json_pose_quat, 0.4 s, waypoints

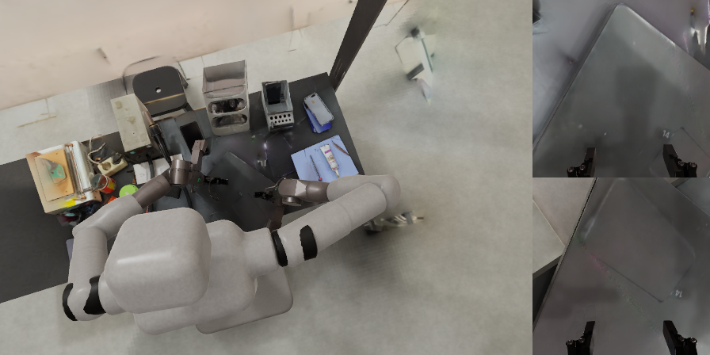R 203 -220 78, 15 33 -93, 42 83 36, 70. L 312 -48 79, -4 -40 -91, -29 -87 40, 70. Camera 1 -172 1449, 20 -5 -98, -25 -97 0
{"right": {"position": [0.203, -0.220, 0.078], "rotation": [0.036, 0.227, 0.957, 0.180], "gripper": 0.070}, "left": {"position": [0.312, -0.048, 0.079], "rotation": [0.206, 0.967, -0.150, 0.009], "gripper": 0.070}}

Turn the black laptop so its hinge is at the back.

{"right": {"position": [0.159, -0.224, 0.076], "rotation": [0.051, 0.368, 0.912, 0.172]}, "left": {"position": [0.352, -0.045, 0.078], "rotation": [0.200, 0.935, -0.294, -0.001]}}
